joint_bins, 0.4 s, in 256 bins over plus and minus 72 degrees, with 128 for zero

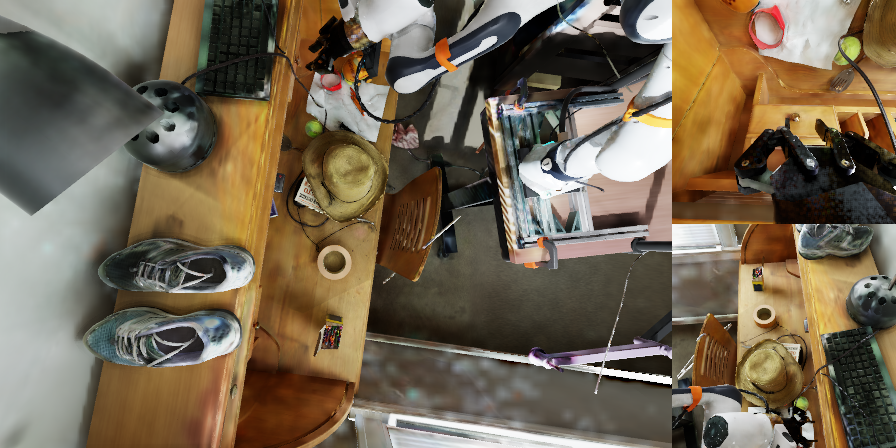R joints -54 36 28 -103 -23 179 0, 725 -363 228, 66 -20 -73, 28 96 -1, 46. Camera 718 148 944, -1 -6 -100, -99 12 0

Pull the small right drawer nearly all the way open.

128 128 128 128 128 128 128 140
